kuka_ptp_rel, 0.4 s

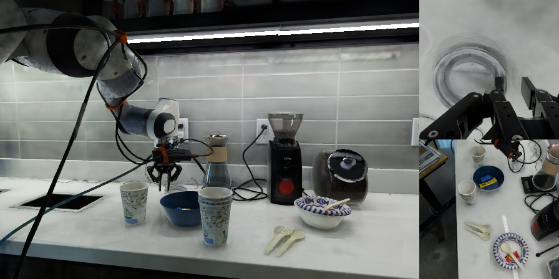R joints 22 41 19 -87 -6 133 -38, 574 471 49, 1 19 -98, -98 19 3, 28. Camera 250 -418 325, 51 85 -9, 86 -52 -1

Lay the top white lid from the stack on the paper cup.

PTP_REL {A1 0.33, A2 1.34, A3 -0.23, A4 1.15, A5 -0.23, A6 0.16, A7 0.13}
GRIP(28.8)
